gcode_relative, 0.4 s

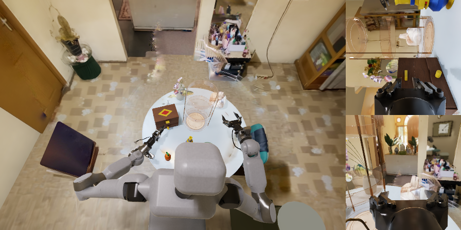R 539 -318 228, 92 28 -29, 29 -96 -1, 88. L 465 132 118, 82 -57 1, 1 -1 -100, 27. Camera -93 43 1331, 48 2 -88, 5 -100 0

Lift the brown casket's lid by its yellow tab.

T2 G91 G1 X12.5 Y-9.4 Z4.0 A-0.3 B-0.1 C0.2 S26.3
